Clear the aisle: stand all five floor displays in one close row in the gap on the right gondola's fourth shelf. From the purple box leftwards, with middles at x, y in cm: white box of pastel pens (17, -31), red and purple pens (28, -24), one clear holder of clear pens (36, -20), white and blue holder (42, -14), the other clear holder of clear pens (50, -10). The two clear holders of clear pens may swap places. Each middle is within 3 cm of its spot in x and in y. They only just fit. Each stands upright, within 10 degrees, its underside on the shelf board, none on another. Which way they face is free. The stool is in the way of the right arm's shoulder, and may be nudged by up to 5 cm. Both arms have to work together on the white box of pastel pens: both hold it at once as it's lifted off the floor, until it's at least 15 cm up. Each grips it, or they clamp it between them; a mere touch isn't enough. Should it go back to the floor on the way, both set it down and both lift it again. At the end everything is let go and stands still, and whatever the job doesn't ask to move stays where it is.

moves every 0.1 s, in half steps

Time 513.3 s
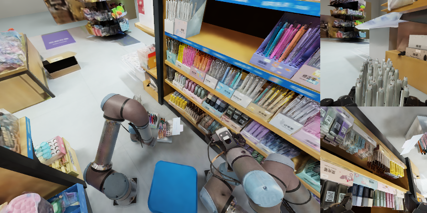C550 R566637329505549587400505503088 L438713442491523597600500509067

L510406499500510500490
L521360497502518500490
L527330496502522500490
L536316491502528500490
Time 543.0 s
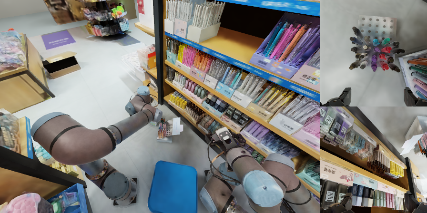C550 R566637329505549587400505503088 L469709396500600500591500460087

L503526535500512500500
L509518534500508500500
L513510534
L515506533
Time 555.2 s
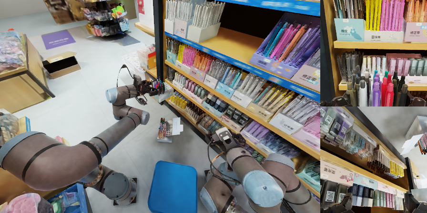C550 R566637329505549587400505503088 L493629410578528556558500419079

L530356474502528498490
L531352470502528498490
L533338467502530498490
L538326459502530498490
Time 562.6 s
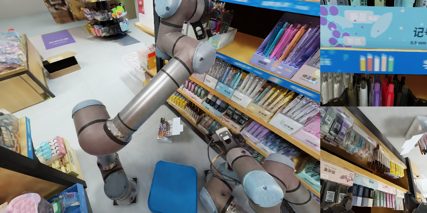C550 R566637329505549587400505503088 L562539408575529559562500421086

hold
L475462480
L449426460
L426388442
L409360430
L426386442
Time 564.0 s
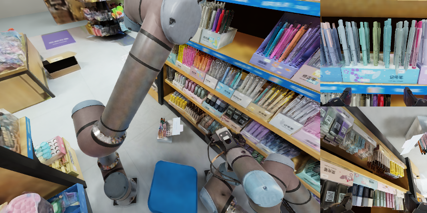C550 R566637329505549587400505503088 L543512393575529559562500421086

hold
hold
L504504503
L504504503
L504504503
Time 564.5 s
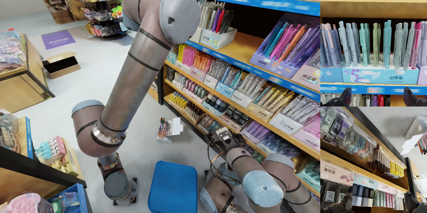C550 R566637329505549587400505503088 L543511393575529559562500421086

L502504502
hold
hold
hold
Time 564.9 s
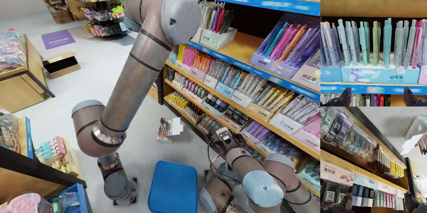C550 R566637329505549587400505503088 L543512393575529559562500421086

L498498498
L498496498
hold
hold
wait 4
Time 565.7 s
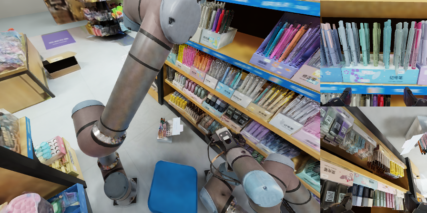C550 R566637329505549587400505503088 L543511393575529559562500421086

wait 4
L500506502502502502500
L503522505503504509500
L507548509505508519500
L508580513507512533500
L510612516509518546500
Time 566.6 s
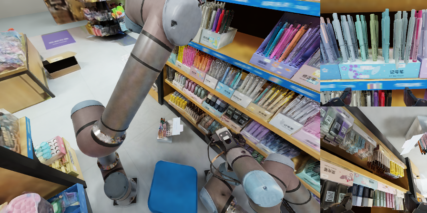C550 R566637329505549587400505503088 L544516394575533558560506420086

L509646520512524558500
L505676519512532569500
L500704516511540574500
L490726511510548580500
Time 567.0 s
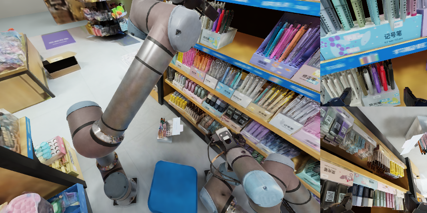C550 R566637329505549587400505503088 L546536396570550551545524414086

L479742505508554582500
L466752495504562581500
L454758485500566579500
L441756475495572574500
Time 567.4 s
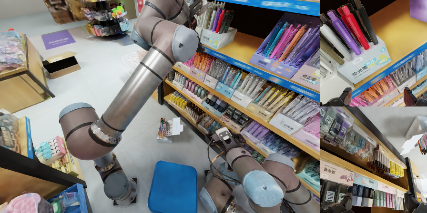C550 R566637329505549587400505503088 L543562397561569539518536408086

L431752463490574567500
L422740454487574561500
L417724445482572552500
L416704441481568544500
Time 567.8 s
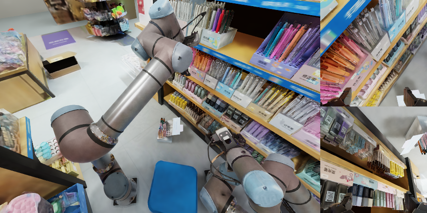C550 R566637329505549587400505503088 L535592393548586519479532408086

L416682437479564535500
L422658440479558529500
L432632443481550521500
L443604451483540516500
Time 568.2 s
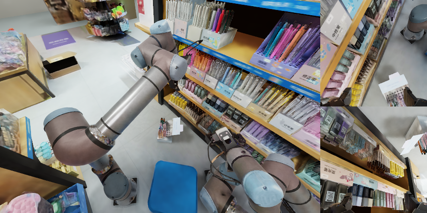C550 R566637329505549587400505503088 L526614386537593501452520415086

L457574463486528510500
L471546475491518507500
L484526485493510503500
L491512493
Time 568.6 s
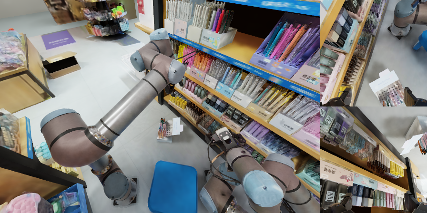C550 R566637329505549587400505503088 L521622382532594492442513420086

L495506495
L496502497
hold
L498506500500502500500
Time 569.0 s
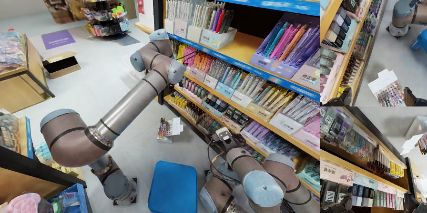C550 R566637329505549587400505503088 L521623381532594491441512420086

L497522506502508502500
L496544516503516505500
L492574525507528507500
L486606536508538511500
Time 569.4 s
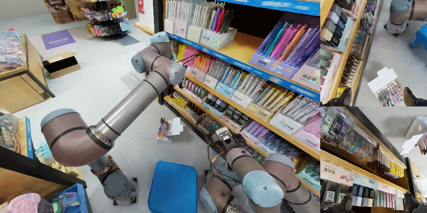C550 R566637329505549587400505503088 L520627382530595490436512424086

L480634541508550513500
L473660545508560515500
L465678545506568515500
L455694542504574515500
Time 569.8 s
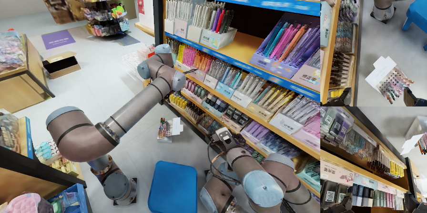C550 R566637329505549587400505503088 L518642387523597487422511439086

L446702536502578514500
L439704529500580514500
L432702522498580514500
L429692514494578511500
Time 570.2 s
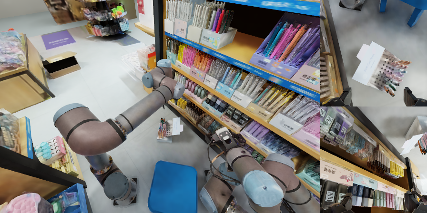C550 R566637329505549587400505503088 L510669391511598482404505471086

L428680507492574511500
L431662502491568509500
L436640496491560507500
L446612494491550505500
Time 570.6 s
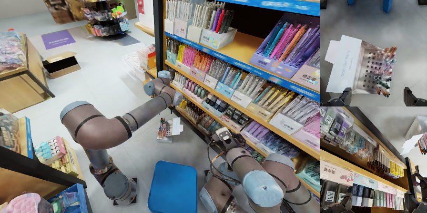C550 R566637329505549587400505503088 L503687392502597477400501497086

L460582496493536503500
L474552496496524501500
L486530500498514502500
L492516501500506500500
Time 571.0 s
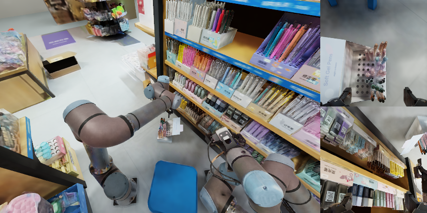C550 R566637329505549587400505503088 L498697391497597474401500511086

L496508501
L498504502
hold
hold
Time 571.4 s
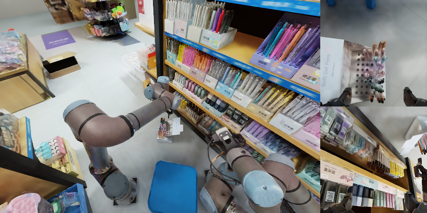C550 R566637329505549587400505503088 L498698391497597474401500512086

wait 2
L500510498
L501522496
L501530494
L501536494
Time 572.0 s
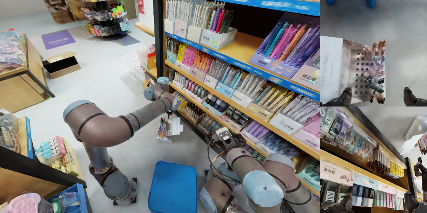C550 R566637329505549587400505503088 L498700391497597475401500512086

L501536494
L501536494
L501530494
L501528494
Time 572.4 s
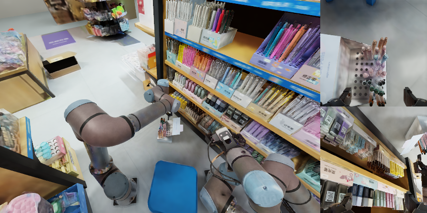C550 R566637329505549587400505503088 L498703390497597475401500512086

L501526494
L503524494
L503524494
L503522494
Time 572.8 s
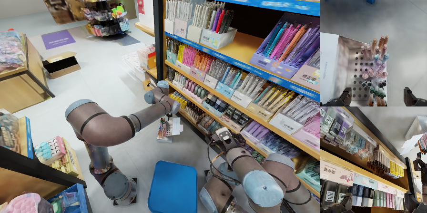C550 R566637329505549587400505503088 L498706390497597475401500512086

L503520496
L501518496
L501516496
L501516496
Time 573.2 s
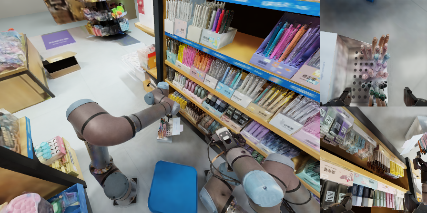C550 R566637329505549587400505503088 L498708390497597475401500512086

L503514496
L503514496
L503512496
L503512496
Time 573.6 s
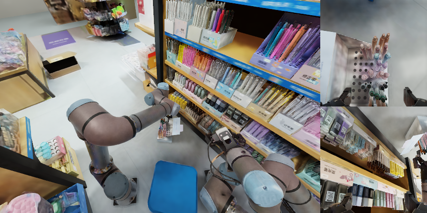C550 R566637329505549587400505503088 L498710389497597475401500512086

L503510496
L503510496
L501510496
L501510496
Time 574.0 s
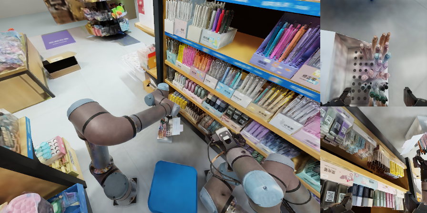C550 R566637329505549587400505503088 L498711389497597475401500512086

L501510496
L503510496
L503510496
L503510496
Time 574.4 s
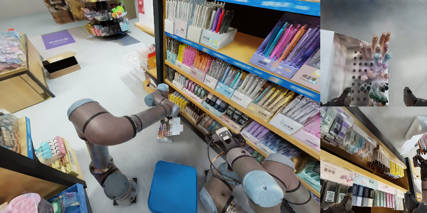C550 R566637329505549587400505503088 L498711389497597475401500512086

L502508498498500500460
L502506498498500500460
L502504498498500500460
hold
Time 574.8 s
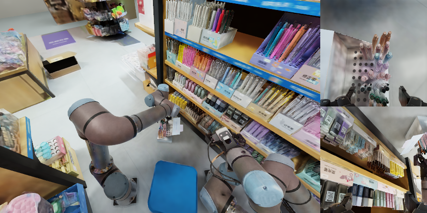C550 R566637329505549587400505503088 L498712389497597475401500512069

L500502498498500500460
L500502498500500500460
L500500498500500500460
L500500498500500500460
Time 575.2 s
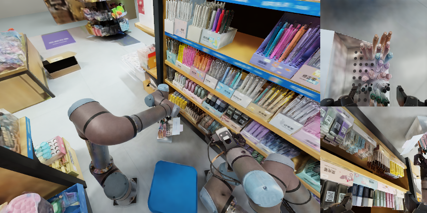C550 R566637329505549587400505503088 L498712389497597475401500512066

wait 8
L499500494498484502490
L496500489498468502490
L492500485498452500490
L490500482500442500490
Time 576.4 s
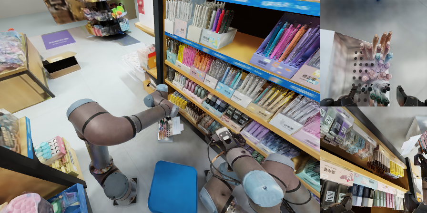C550 R566637329505549587400505503088 L497712388500597474400500502066

L489500482500436500490
L489500480500434500490
L489500480500434500490
L489500480500434500490
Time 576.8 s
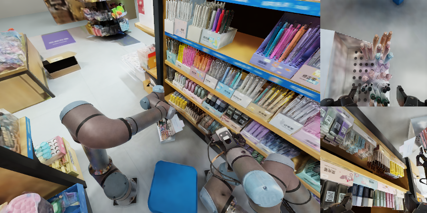C550 R566637329505549587400505503088 L496712386506597475402500478066

L489500480500432500490
L489500480498432500490
L489500480498432500490
L489500480498432500490
